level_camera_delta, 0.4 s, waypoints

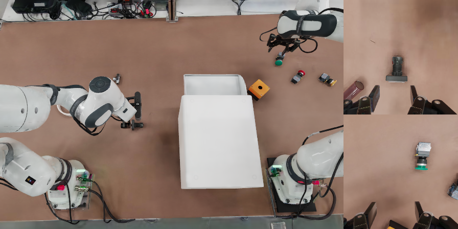R 527 880 682, 0 100 1, 95 0 -32, 62. L -224 935 332, 9 100 0, 8 0 -100, 50. Camera 1038, -2 93 36, 100 2 0

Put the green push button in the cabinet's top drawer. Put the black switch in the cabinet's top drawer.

R559526547498506499501 L503499498500502498501
